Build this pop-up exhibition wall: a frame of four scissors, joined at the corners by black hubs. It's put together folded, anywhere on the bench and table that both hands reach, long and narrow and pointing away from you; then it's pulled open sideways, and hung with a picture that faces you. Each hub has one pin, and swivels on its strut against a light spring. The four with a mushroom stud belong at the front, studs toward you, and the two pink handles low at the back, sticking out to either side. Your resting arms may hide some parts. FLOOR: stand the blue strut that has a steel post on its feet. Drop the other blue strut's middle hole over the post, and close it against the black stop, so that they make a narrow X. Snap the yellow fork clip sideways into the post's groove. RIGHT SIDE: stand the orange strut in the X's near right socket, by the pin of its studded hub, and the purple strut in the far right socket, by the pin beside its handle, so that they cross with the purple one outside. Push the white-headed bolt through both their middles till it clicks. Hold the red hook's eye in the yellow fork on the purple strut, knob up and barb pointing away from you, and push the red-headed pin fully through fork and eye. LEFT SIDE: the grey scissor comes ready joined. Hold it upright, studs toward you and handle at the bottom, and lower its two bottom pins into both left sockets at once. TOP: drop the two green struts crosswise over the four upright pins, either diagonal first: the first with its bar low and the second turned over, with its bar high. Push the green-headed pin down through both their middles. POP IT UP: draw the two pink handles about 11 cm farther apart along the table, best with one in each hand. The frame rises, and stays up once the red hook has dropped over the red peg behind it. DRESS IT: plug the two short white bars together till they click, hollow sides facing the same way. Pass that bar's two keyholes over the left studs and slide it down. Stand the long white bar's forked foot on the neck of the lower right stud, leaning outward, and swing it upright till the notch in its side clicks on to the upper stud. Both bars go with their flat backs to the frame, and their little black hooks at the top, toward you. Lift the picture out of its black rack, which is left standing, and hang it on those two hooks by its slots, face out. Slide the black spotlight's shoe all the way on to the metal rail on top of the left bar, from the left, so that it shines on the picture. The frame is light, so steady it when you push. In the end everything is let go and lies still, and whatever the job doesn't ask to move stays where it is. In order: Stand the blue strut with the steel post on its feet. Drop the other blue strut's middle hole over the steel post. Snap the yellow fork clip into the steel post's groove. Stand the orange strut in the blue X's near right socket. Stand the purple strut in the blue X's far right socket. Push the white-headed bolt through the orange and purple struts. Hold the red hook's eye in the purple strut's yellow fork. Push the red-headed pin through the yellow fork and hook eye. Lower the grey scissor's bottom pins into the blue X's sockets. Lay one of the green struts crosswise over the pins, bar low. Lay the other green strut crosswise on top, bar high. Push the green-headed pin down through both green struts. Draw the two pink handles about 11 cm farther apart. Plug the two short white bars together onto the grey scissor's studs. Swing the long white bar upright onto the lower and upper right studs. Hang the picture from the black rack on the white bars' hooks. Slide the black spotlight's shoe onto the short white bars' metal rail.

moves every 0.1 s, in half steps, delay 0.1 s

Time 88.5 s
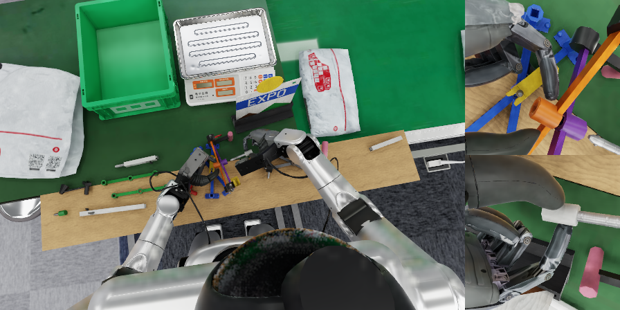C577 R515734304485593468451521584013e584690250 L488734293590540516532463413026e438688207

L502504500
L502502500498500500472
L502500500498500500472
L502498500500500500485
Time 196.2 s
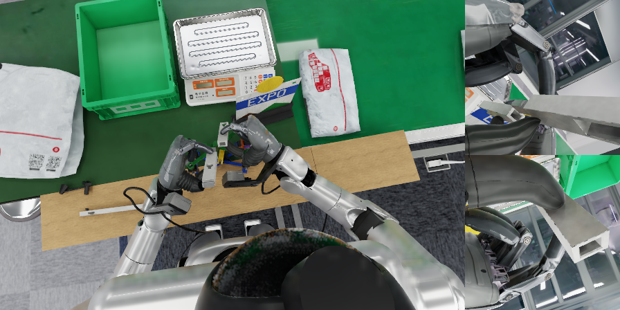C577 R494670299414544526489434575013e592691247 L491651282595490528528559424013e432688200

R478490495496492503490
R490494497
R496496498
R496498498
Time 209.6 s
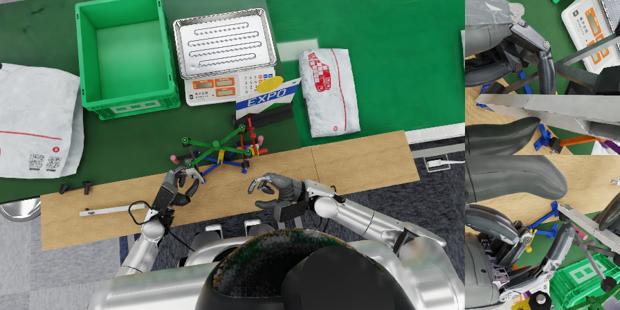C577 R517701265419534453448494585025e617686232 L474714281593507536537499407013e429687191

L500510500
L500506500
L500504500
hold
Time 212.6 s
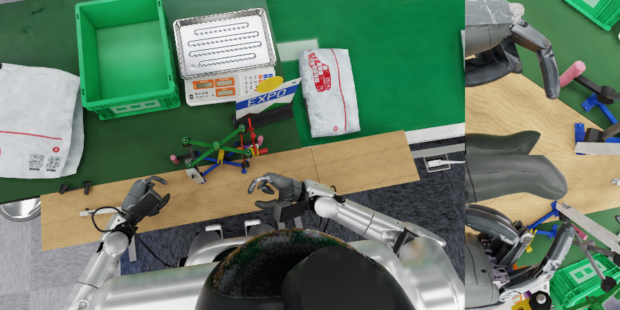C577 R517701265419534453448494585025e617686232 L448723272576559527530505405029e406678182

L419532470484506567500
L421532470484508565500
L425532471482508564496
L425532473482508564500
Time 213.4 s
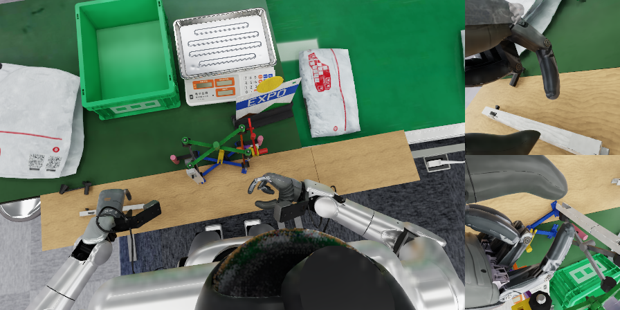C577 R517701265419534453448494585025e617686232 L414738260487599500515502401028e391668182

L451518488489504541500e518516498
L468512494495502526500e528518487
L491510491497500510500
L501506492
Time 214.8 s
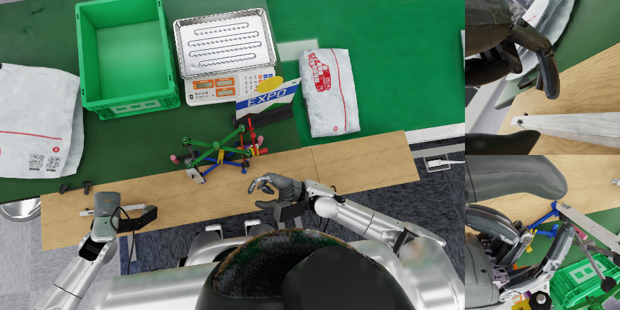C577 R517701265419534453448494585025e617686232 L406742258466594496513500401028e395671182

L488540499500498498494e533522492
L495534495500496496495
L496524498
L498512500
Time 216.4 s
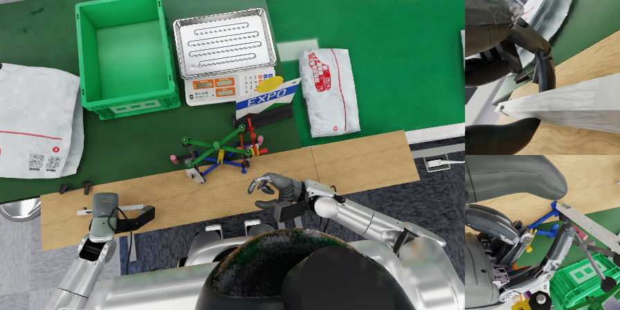C577 R517701265419534453448494585025e617686232 L403744258466594496514500401013e399673179

L504488497
L502496498
hold
hold
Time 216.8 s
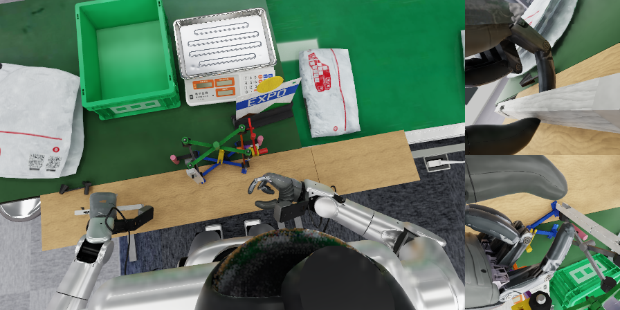C577 R517701265419534453448494585025e617686232 L404741257467594495514500401013e400673177

hold
R501492506492502501500 L508488503506508501490
R503484512484502502500 L517476508510516501490
R507470525467504504500 L538454515518532500490
R510458535455506507500 L554436523524544499490
R511448542449508508500 L562428524526550499490
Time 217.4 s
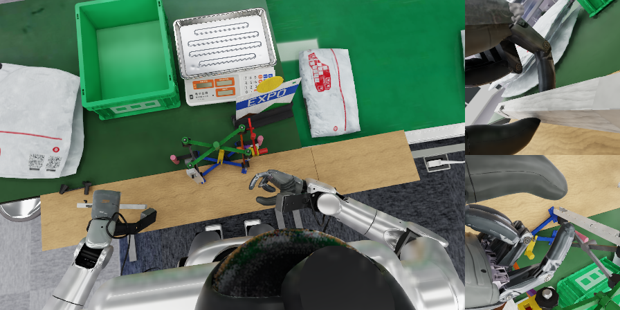C577 R518696270416520449451514586025e618686233 L411732261468594515493513401013e395669176

R511446544445508507500 L565424526528554499490
R513444544443508507500 L571422527528558499490e438456531
R513444544443508507500 L571420527528558499490e438456543
R513444544442508509500 L567416532528558501490
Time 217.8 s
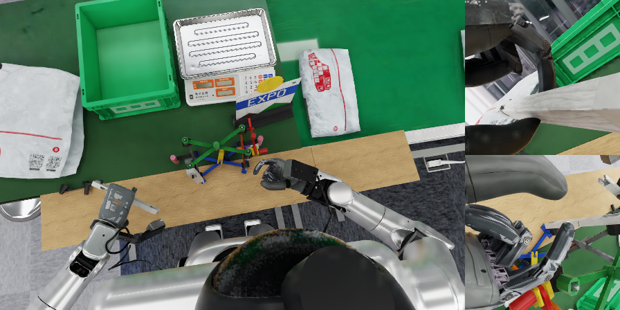C577 R520686278413496451454544577025e620685233 L425718265480589541460530414013e387663178

R513442544442508509500 L571418533526558499490
R511446542449506508500 L575420531526558499490
R509448539453506508500 L577418530526558499490e476488564
R506460529465506506500 L583418526525560497490e483496572
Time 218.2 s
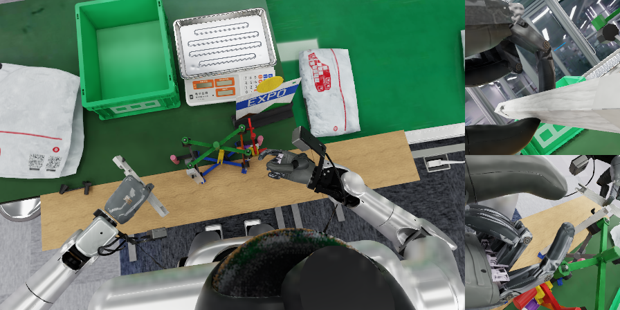C577 R523675288412470465454572552025e620684235 L444701270507579561426545450013e381659190

R504470519479504504500 L583416530525560497490
R501484510492502503500e513484526 L593420528523558495490
R500492504e517480526 L603422527523558493490
L612426524521556491490
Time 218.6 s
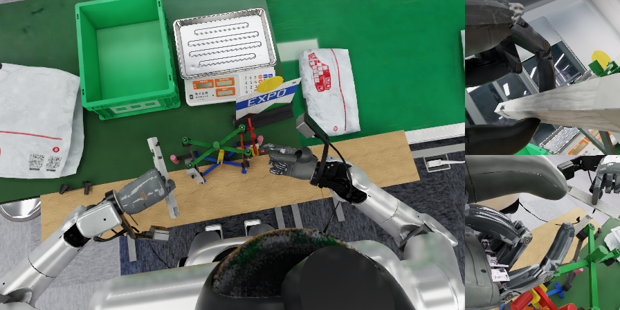C577 R523671290412464469453576546025e621683238 L460688273533571562415551487013e382661203

L616430522517554490490e545520622
L625438517516548488490e555510628
L624444521516544488490
Re508490513 L627458516512538485490
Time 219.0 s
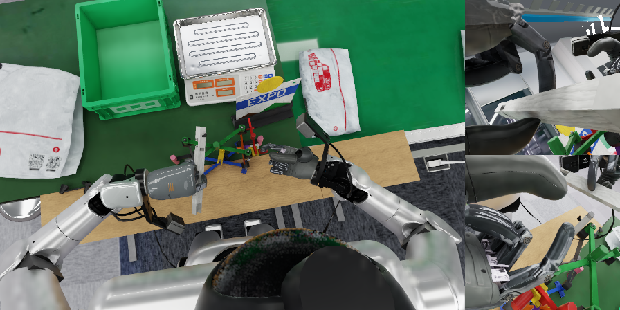C577 R523671290412465469454576546025e622681240 L487676276561561550422556527013e394667227

Re510488513 L629466514508532483490
L614480510504522484490e577492582
L599486510502514486490e562482570
L561492514503506492490
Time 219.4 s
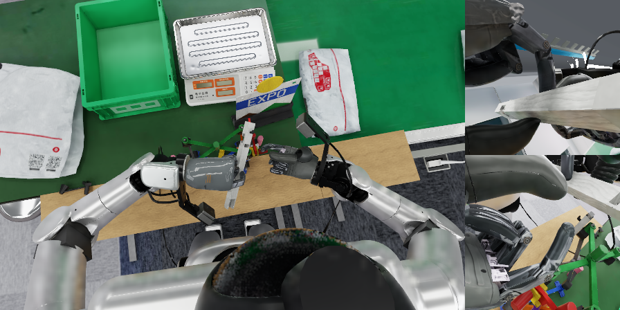C577 R523671290412465469454576546025e623680241 L509673278574553541433562541013e409668242

L539494507501502494490
L518498502e508490517
L508498499e498488514
L500498504
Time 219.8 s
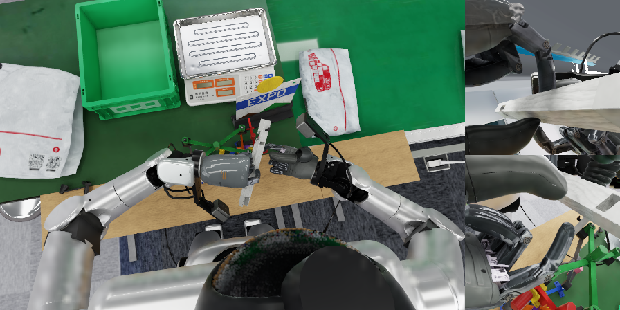C577 R523671290412465469454576546025e623680241 L515672279576551540435564542013e414667246

hold
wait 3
R494498497
R488498497498500502500
R481496492
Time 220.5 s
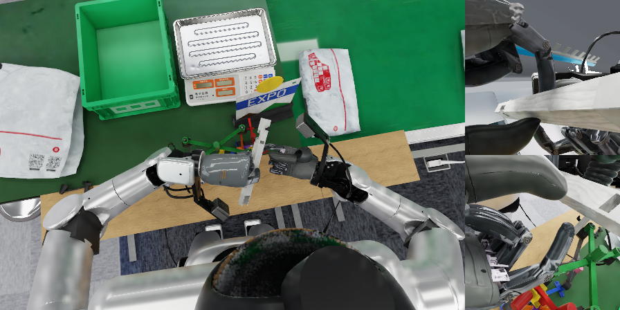C577 R522671290412464469453576546025e622681241 L515672279576551540435564542013e413666247

R479494491
R479492491
R488496497
R490496497
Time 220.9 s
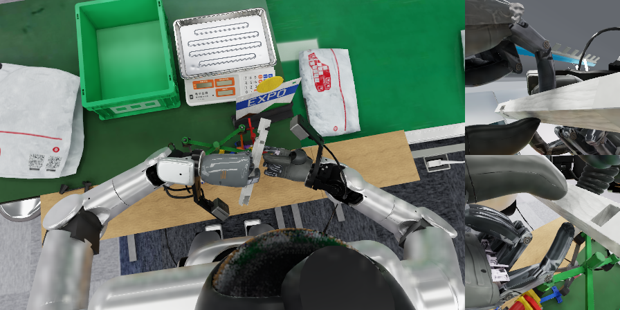C577 R519670289412464470453576545025e620682242 L515672279576551540435564542013e413666247

R488496497500498502500e497498512
R487494494e496498514
R488496497
R490496497
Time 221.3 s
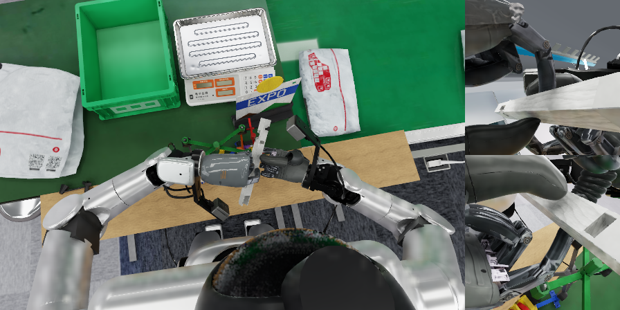C577 R517669288412463469452576545025e619682243 L515672279576551540435564542013e413666247

R490494497
R494496499500500500476
R498498500500500500476
R500500500500500500489
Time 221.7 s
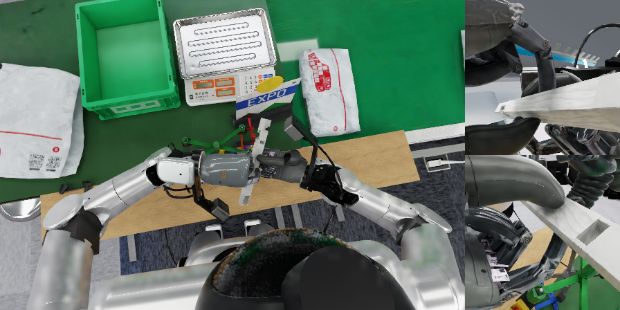C577 R516669288412463469452576545014e618682244 L515672279576551540435564542013e413666247

R500500500500500500489
R500500500500500500489
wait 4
R519500496504502499490 L500498500500500500517
R539498493508504497490 L500498500500500500517
R584506488520508488490 L484494498500500500512
R612510477528510483490 L471488492
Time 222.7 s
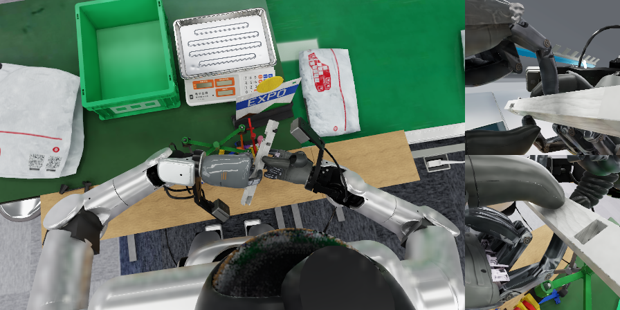C577 R522668287411466469454574549014e624679241 L515671278577550539437565542023e413666247

R619532470537514478490 L457482489e452478496
R613554468543516475490 L456472478e446474493
R576578471548518472490 L457482491494496503500
R541596477552520472490 L462492499483492504500
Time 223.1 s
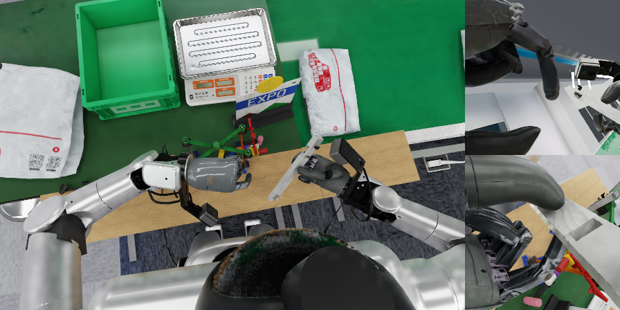C577 R543674282405489472471559576013e640666230 L507667276577551539436565541024e404663245

R487602488551518478490 L445498503468484500500
R445604501549516482490 L425504505458478497500
R415584520546514490490 L411522503450474494500
R401570534541512493490 L405532500447472491500
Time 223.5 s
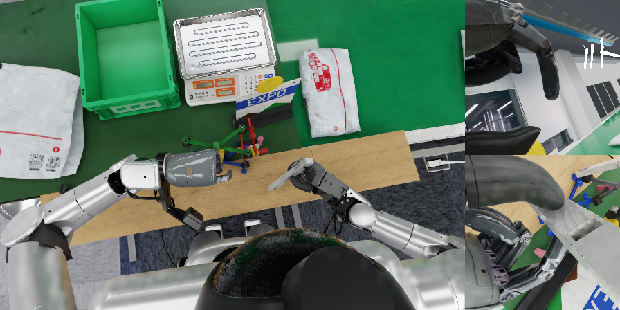C577 R538697281402517487491524597013e629677225 L493666277573560533434575511024e394660237

R405548539533510496490e382578508 L406546496445470487500
R414532540526508499490e392560509 L410554495446470483500
R442514531516506502490 L418562494446470479500
R463506522508504501490 L426564495448470478500
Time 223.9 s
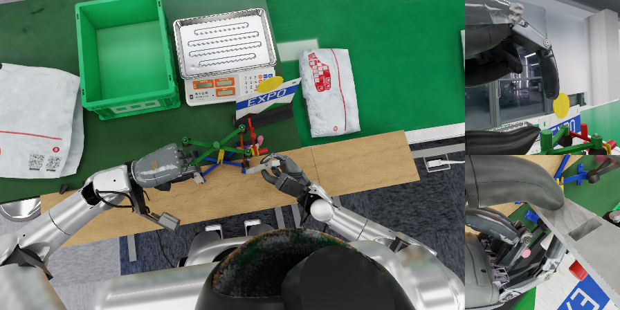C577 R523705287402521496497506600013e612690226 L477674277575561526445579473024e385660224

R483500510 L436570492449470476500
R494498501 L445572491449472474500
L457574491449474472500
Re492504487 L467572494449474470500
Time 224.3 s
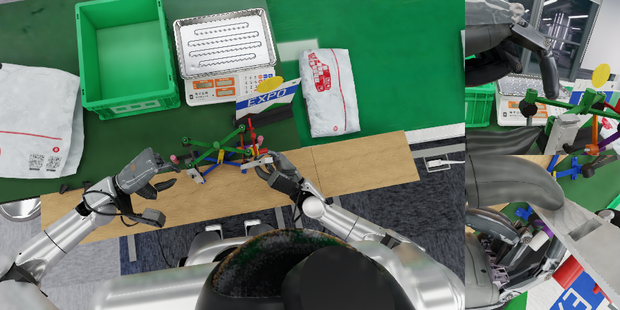C577 R520706289402521498498504600013e607692228 L464687277581555521469570435024e383662213

Re490504485 L480574496452476468500
L490574497452478468500
L502574498452478466500e548550468
L510574499452478464500e556552471
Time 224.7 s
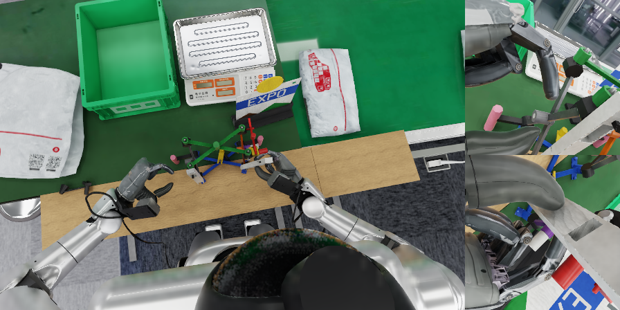C577 R519706289402521498498504600013e606692226 L458702278589542519497546411024e388668208

L525576495450480462500
L532574500450482462500
L538564505458484465500
L544558503464488467500
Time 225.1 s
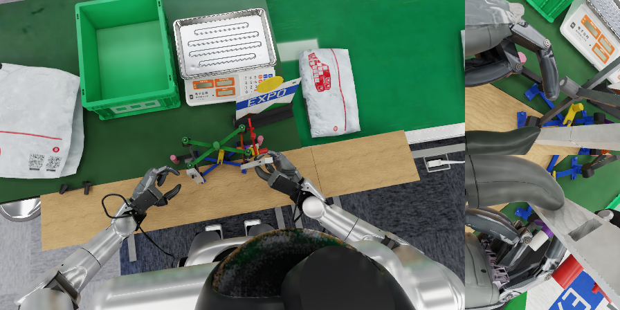C577 R519706289402521497498503600013e606692226 L462719279595523521520506402024e400678205

L538538503475492477500
L530524502484494486500
L516510502493498493500
Re493502493 L508502499
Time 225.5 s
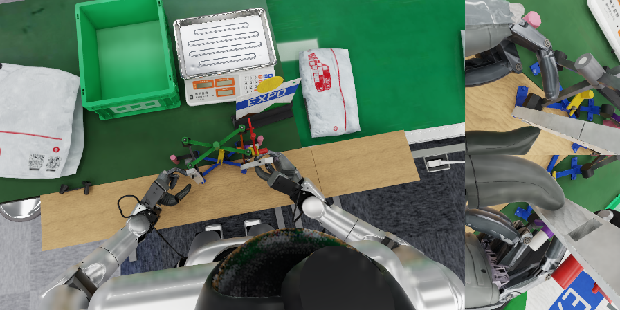C577 R519706289402521497498503600013e606692226 L467725280596516523524490404024e407682206

Re493502493 Le509504493
Le507504493
L505502495
L502502496
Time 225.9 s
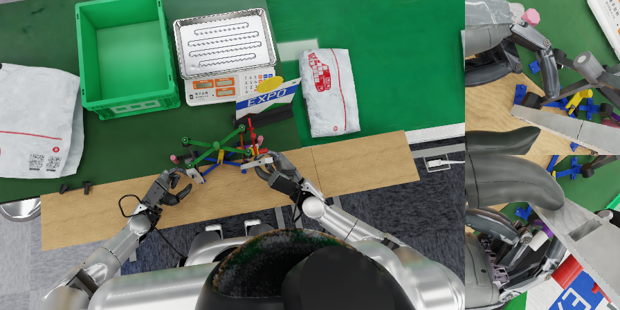C577 R519705289402521498498503600013e605692225 L468725279596515522524490403024e408682205

hold
hold
R500500502500498498490 L510500503
R500500502499496496490 L520500504498500498500
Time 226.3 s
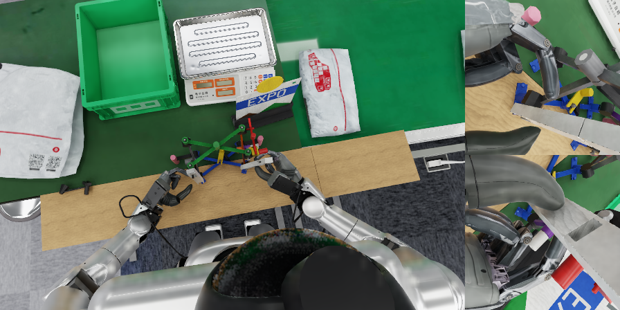C577 R519706289402521497498503600013e606692225 L468725280596515522524490403024e409682205

R501500504495494493490 L525500507
R501500504495494493490 L523500507
R501498504497496494490 L521500507
R500500502497496494490 L517500506
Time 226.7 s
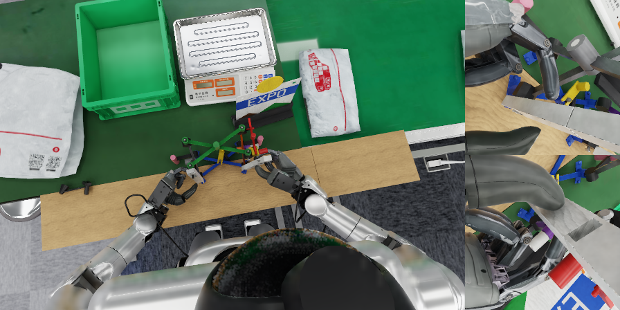C577 R519705290404525493495507600013e608691227 L472726280596514523524489404024e412683206

R500500502495494491490 L515500506
R500500502491490489490 L513500506e519506496
R500498502495494491490 L510500503e515506494
R500502504499496494490 L504502499500498498474
